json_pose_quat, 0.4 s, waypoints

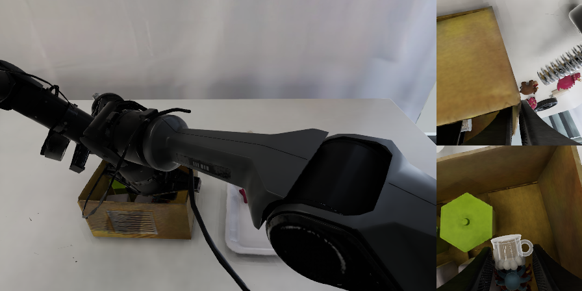R 373 91 67, 44 -9 -89, -22 -98 -1, 35. L 458 184 95, 17 -66 -73, 96 -5 27, 6. Camera -8 -16 457, 80 1 -60, 0 -100 -1
{"right": {"position": [0.373, 0.091, 0.067], "rotation": [0.022, 0.967, -0.109, 0.229], "gripper": 0.035}, "left": {"position": [0.458, 0.184, 0.095], "rotation": [0.329, 0.708, 0.604, -0.160], "gripper": 0.006}}

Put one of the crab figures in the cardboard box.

{"right": {"position": [0.378, 0.087, 0.057], "rotation": [0.027, 0.966, -0.112, 0.230], "gripper": 0.050}, "left": {"position": [0.458, 0.183, 0.095], "rotation": [0.329, 0.709, 0.603, -0.160], "gripper": 0.001}}
